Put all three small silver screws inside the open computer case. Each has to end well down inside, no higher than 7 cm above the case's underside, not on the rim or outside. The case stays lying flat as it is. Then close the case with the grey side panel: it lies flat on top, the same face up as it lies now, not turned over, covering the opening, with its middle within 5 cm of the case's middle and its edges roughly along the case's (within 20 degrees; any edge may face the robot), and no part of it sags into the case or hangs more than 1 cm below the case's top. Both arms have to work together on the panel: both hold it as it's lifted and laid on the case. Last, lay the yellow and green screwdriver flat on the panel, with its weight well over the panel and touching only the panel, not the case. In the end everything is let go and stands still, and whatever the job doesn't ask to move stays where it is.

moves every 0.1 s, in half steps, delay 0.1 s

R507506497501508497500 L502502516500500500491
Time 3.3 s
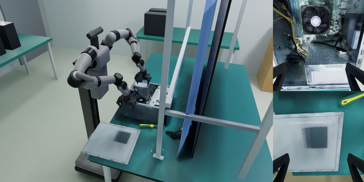C534 R483734535501600501594500466090e414649500 L513734618498600500407499535088e482645689

R514512497505514496500 L500502530500500500491
R523522494506522493494 L504504556500500500471
R528528494507528491494 L504504567500500500478
R523526498506524493500e519518499 L502504563500498500488e456454514
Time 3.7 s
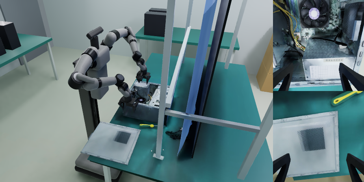C534 R488737532507600504587495451083e415652499 L514735629498600500407498535056e476640692

R519526499507522495500e520516501 L500504562500500500478e457456510
R528520496505524492500 L513496563499500496477
R532516494505524490500 L522490558499500492487
R518530497509526495491 L513500570500498496480
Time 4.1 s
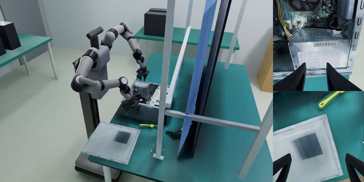C534 R494739530514599505579492439083e418657499 L515735640498600500406498535031e468634694

R522532496509528495491 L507502570499500498479
R520526497506524493500e509530501 L506504562501500497488
R520528501508526493500e509534501 L505502547501500497493
R531528497510532488500 L502504533500502500493
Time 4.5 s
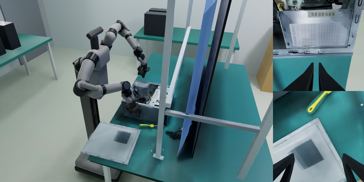C534 R498744529520598506566491425074e419665499 L516735651499600500406499535001e462631696

R540530494510536486492 L501504521
R528538500511536489492 L502502510
R536544499512534491491
R548548493511532489500 L499500496
